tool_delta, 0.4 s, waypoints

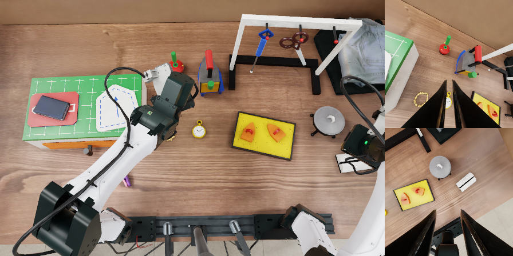R 406 663 174, 19 94 28, 85 -1 -53, 42. L -47 717 351, 7 70 71, 92 -32 23, 10. Camera 903, 0 95 32, 100 0 0

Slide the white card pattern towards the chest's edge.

R500500500500500500501 L522380474512463511499
